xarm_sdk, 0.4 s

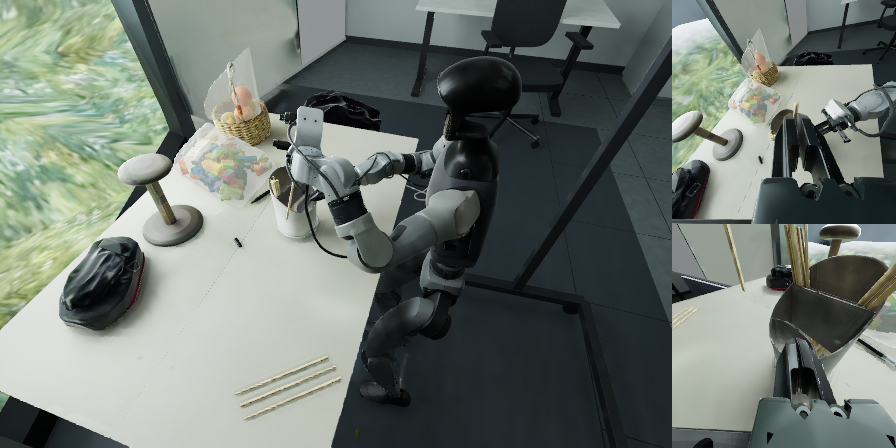R 346 1 118, 76 60 -23, 62 -78 0, 0. L 341 66 328, 44 -82 -37, -90 -36 -25, 3. Camera 77 655 757, 21 -66 -72, -95 -30 0
right.set_servo_cartesian([346.4, 0.9, 118.0, 179.9, -76.6, 38.5])
right.set_gripper_position(0)
left.set_servo_cartesian([340.7, 65.8, 328.1, -145.4, -63.5, -99.6])
left.set_gripper_position(29)

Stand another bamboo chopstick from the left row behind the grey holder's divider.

right.set_servo_cartesian([345.6, -1.0, 110.3, 181.4, -75.1, 36.8])
left.set_servo_cartesian([404.7, 12.2, 377.2, -163.4, -81.2, -77.0])
left.set_gripper_position(0)
